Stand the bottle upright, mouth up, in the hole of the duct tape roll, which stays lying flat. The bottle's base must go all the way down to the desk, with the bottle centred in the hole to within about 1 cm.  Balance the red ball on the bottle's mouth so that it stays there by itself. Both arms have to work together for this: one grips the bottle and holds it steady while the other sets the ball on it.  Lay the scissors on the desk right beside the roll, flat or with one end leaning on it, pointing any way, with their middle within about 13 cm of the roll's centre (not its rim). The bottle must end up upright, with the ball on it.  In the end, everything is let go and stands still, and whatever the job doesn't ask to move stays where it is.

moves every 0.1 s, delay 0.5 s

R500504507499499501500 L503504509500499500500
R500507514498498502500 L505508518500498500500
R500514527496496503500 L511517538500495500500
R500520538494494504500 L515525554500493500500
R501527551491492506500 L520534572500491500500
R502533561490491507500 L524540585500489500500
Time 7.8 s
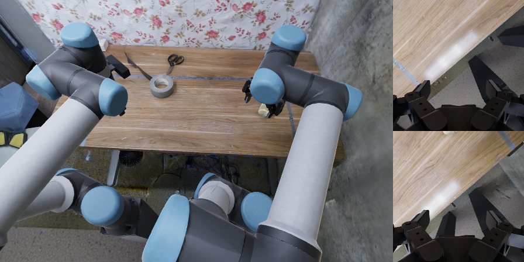C560 R558662362500600501571501429085 L430664365498600500572502431085

R504538569488490508500 L526544594500488500500
R506542574487489509500 L528547599500488499500
R511545576487488509500 L528549601500488499500
R515547576486488510500 L529550602500487499500
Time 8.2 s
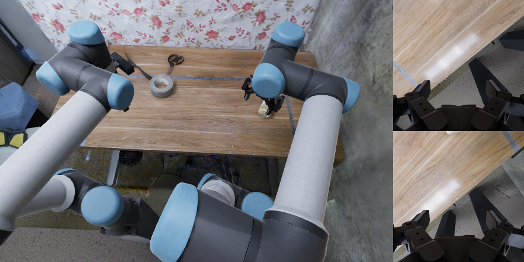C560 R558665369497600497573500432085 L433668374498600500575502434085

R522549574486487510500 L529550603500487499500
R527550572486488510500 L529550603500487500500
R536550567487488509500 L529550603500487500500
R542551563488490508500 L528550603499487500500
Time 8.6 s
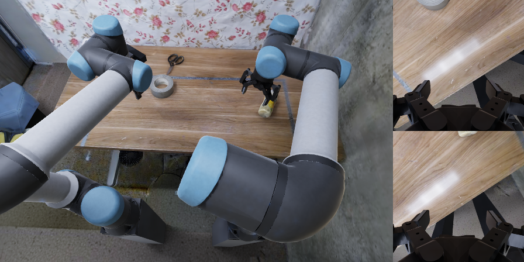C560 R560675388490598485579499439085 L440679400499600500582501442085

R551550558491492507500 L528550603499487500500
R557550553492493505500 L528550603499487500500
R563549548494495504500 L528551603500487499500
R566548543496497503500 L528551603500487499500
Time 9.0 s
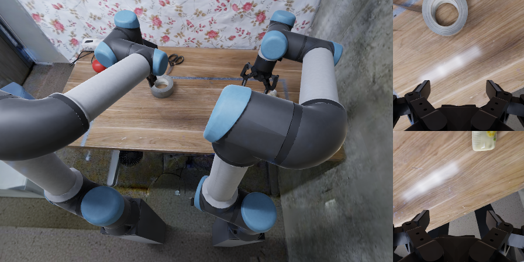C560 R567686406485595473585499448085 L447690425499600500587501451085

R566546538497498502500 L528551602500487499500
R565545533 L528551601500487500500
R557544526 L526551594499488500500
R550544521 L524551587499489500500
